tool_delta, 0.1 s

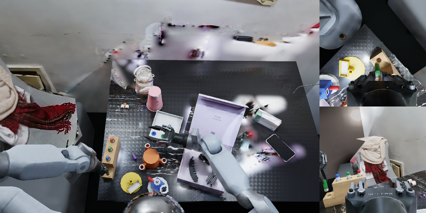R -38 1201 534, -95 13 28, 30 13 95, 56. L -227 1236 364, 20 97 15, -72 4 69, 14. Camera 1344, 1 87 49, 100 -1 0

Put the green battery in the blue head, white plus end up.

R533490465508514504484 L468495457509495492486
